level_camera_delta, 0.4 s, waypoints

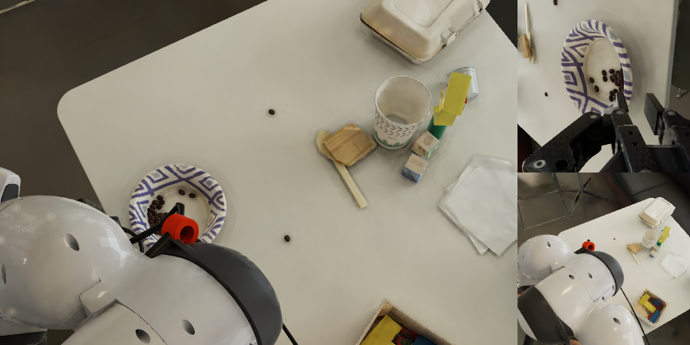R -225 1059 367, 66 69 29, -63 72 -29, 24. Camera 1131, 0 92 40, 100 0 0

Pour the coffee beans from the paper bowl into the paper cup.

R525526511500500500501
